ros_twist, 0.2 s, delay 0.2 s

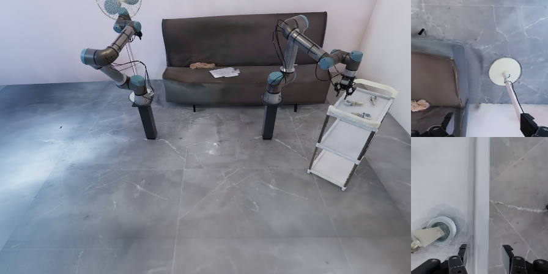R -283 -996 318, 0 0 -100, 62 78 0, 50. L 368 642 536, 48 1 -88, -3 100 -1, 88. Camera -1841 -163 1306, 75 8 -66, 6 -100 -5

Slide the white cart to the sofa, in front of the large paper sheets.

right_twist: {linear: {x: 0.000, y: 0.000, z: 0.000}, angular: {x: 0.00, y: 0.00, z: 0.00}}
right_gripper: {position: 0.051}
left_twist: {linear: {x: 0.000, y: 0.000, z: 0.000}, angular: {x: 0.00, y: 0.00, z: 0.00}}
left_gripper: {position: 0.088}
